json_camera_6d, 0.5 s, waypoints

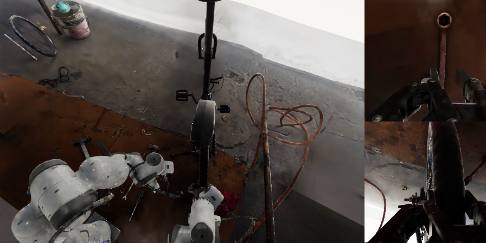R 105 309 868, 13 -12 98, -99 -4 12, 44. L -135 354 1123, 0 51 86, -74 -57 34, 31. Camera 1227, 0 -51 -86
{"right": {"position": [0.105, 0.309, 0.868], "rotation": [-0.020, 0.992, 0.128, -0.992, -0.036, 0.124], "gripper": 0.044}, "left": {"position": [-0.135, 0.354, 1.123], "rotation": [-0.667, 0.643, -0.377, -0.745, -0.575, 0.338], "gripper": 0.031}}

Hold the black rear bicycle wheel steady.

{"right": {"position": [0.108, 0.309, 0.868], "rotation": [-0.026, 0.991, 0.128, -0.991, -0.043, 0.128], "gripper": 0.003}, "left": {"position": [-0.134, 0.365, 1.147], "rotation": [-0.657, 0.653, -0.376, -0.754, -0.569, 0.329], "gripper": 0.030}}
